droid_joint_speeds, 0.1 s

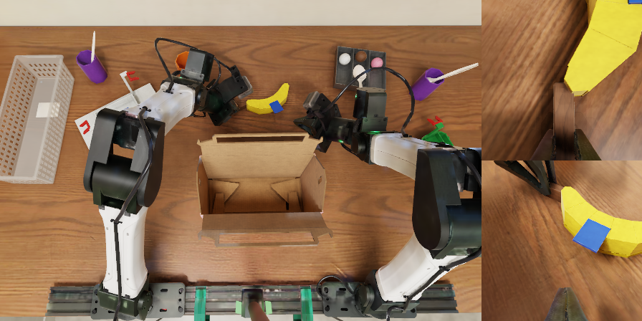R joints 2 110 52 9 -47 -41, 413 -119 61, 42 74 -52, 87 -49 0, 0. L joints -16 132 91 -22 28 41, 478 43 17, 25 -55 -79, -89 -45 3, 12. Camera 61 33 788, 33 -1 -94, 0 -100 1

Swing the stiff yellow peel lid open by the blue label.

[0.00, 0.01, -0.01, 0.04, 0.00, 0.00, 1.00, 0.01, 0.04, 0.04, -0.10, 0.10, 0.28, 1.00]
